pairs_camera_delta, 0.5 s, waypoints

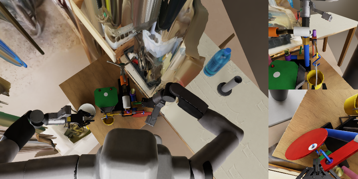R 52 90 1204, -44 28 85, -84 -47 -28, 0. L -220 150 1109, 87 6 50, 13 93 -34, 17. Camera 1223, 1 -30 -95

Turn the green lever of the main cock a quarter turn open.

R: position x=-9 y=+5 z=+19 rotation rx=+0.0 ry=-0.1 rz=+0.1 | L: position x=+0 y=+0 z=+0 rotation rx=-0.1 ry=+0.1 rz=-0.2 grip=+1
